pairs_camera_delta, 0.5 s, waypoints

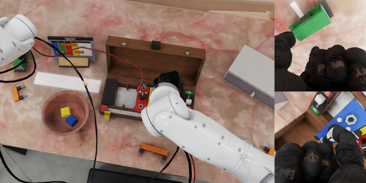R 102 2 886, 0 39 92, -18 91 -39, 14, tips 17 -131 195, 11 -160 194, 8 -122 129, 21 -120 123, 31 -118 111. L -457 -155 989, 19 3 98, -98 6 19, 45, tips -16 114 191, -14 174 195, -1 122 126, 9 123 120, 18 125 101. Camera 957, 0 -38 -93

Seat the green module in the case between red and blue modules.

R: position x=-143 y=-26 z=+9 rotation rx=+2.0 ry=-1.0 rz=-0.3 grip=-9 thumb thumb_x=+0 thumb_y=+0 thumb_z=+0 index index_x=+0 index_y=+0 index_z=+0 ring ring_x=+0 ring_y=+0 ring_z=+0 | L: position x=+0 y=+1 z=+0 rotation rx=-0.1 ry=+0.1 rz=-0.2 grip=+2 thumb thumb_x=+0 thumb_y=+0 thumb_z=+0 index index_x=+0 index_y=+0 index_z=+0 little little_x=+0 little_y=+0 little_z=+0
